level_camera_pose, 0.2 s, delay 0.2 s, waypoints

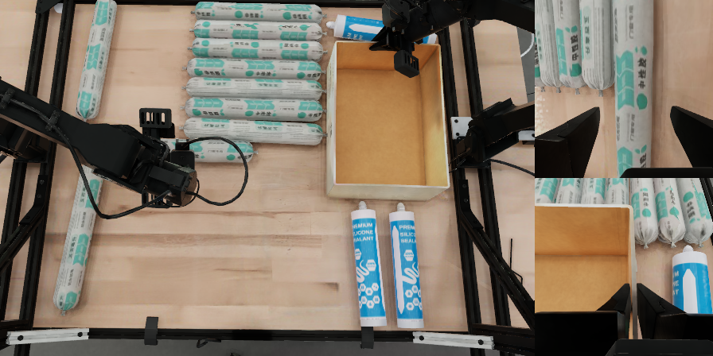R 225 813 494, -63 78 3, 4 -1 100, 3. L -180 841 271, 19 88 43, -3 44 -90, 59. Camera 915, 1 97 25, 100 -1 0
R556703374437578503504499600003 L455710318519588543497544410059

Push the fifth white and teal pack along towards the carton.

R556703374438578504504498600000 L424713327483598512494511401059
